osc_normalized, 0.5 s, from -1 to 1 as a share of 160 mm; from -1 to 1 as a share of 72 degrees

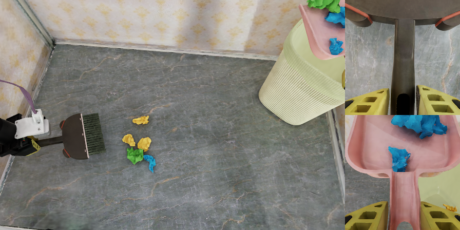R 429 -343 378, 81 39 -43, 39 -92 -9, 25. L 277 416 122, 1 -22 -97, -90 -42 9, 23. Camera 142 -1 757, 39 4 -92, 9 -100 0

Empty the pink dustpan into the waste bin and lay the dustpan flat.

[0.115, -0.091, 0.039, 0.002, -0.003, -0.073, 1.00, -0.002, 0.000, -0.001, 0.000, 0.000, 0.000, 1.00]
